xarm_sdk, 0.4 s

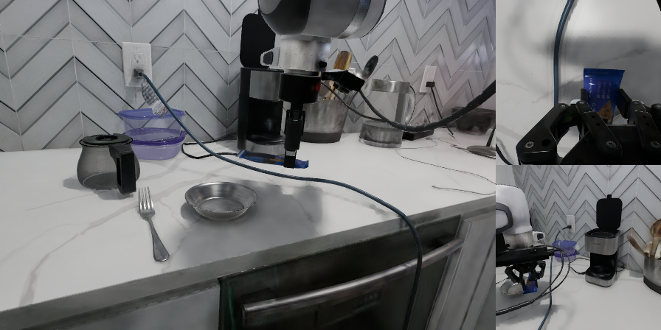R 480 -62 88, 2 0 -100, -74 67 -1, 38. Camera 49 325 262, 79 -53 -32, -54 -84 6
arm.set_servo_cartesian([479.8, -62.4, 88.1, -179.2, 1.0, -132.2])
arm.set_gripper_position(387)

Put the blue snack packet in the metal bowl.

arm.set_servo_cartesian([466.7, 10.9, 87.8, -180.0, -0.1, -133.0])
arm.set_gripper_position(0)
